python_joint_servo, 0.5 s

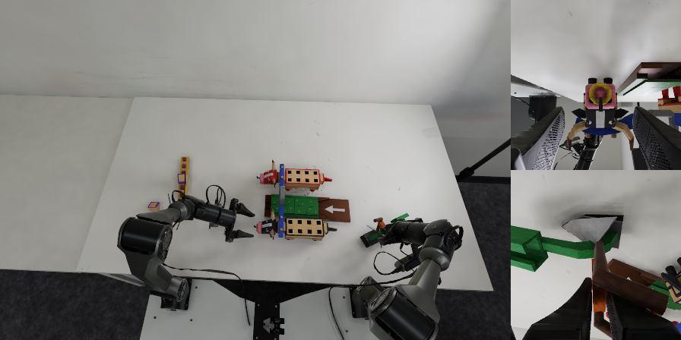R joints -42 65 -39 24 63 100, 193 -361 131, 34 17 -92, -47 88 -1, 13. L joints -10 98 -33 -78 58 -36, 210 73 75, -4 -83 -55, 100 -5 0, 64. Camera -81 34 996, 48 3 -88, 4 -100 -1
right.servo_j([-0.734, 1.130, -0.675, 0.420, 1.100, 1.751])
right.gripper.move(0.013)
left.servo_j([-0.168, 1.702, -0.583, -1.368, 1.016, -0.623])
left.gripper.move(0.064)

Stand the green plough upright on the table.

right.servo_j([-0.723, 1.138, -0.677, 0.436, 1.091, 1.745])
right.gripper.move(0.000)
